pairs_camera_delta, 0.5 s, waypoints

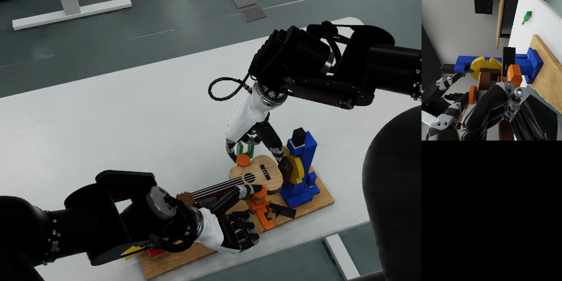R 92 40 833, 17 95 27, -75 -5 66, 89, tips -47 102 183, -41 205 189, -52 124 145, -72 130 134, -91 136 124. L 83 106 833, 65 -61 44, 4 62 79, 62, tips 52 99 185, 53 193 195, 55 125 144, 76 130 135, 96 133 126. Camera 858, 0 -58 -82

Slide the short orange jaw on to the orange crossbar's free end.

R: position x=+2 y=+3 z=+0 rotation rx=+1.1 ry=-0.5 rz=+1.6 grip=+2 ring ring_x=+0 ring_y=+0 ring_z=+0 | L: position x=+0 y=+1 z=+0 rotation rx=-0.1 ry=+0.1 rz=+0.0 grip=-44 index index_x=+0 index_y=+0 index_z=+0
